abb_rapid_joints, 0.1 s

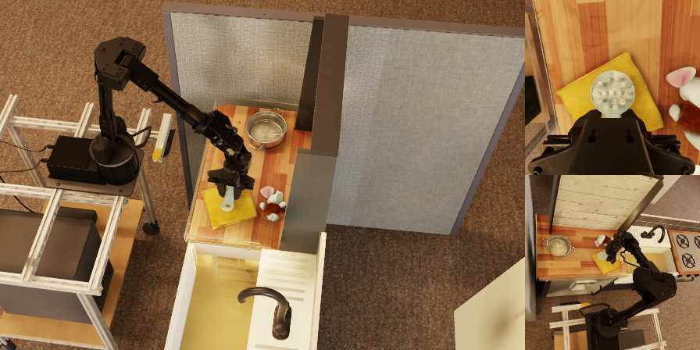R joints -10 11 29 1 55 -97, 271 -50 49, -5 0 -100, 100 -4 -5, 20. Camera 449 -798 1209, -8 57 -82, 99 15 0
MoveAbsJ [-10.2,11.3,28.9,0.5,55.1,-96.7], vmax, fine, tool0;
g_MoveTo 19.5;

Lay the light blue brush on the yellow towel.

MoveAbsJ [-11.9,12.4,30.5,0.2,52.7,-100.2], vmax, fine, tool0;
g_MoveTo 0.0;
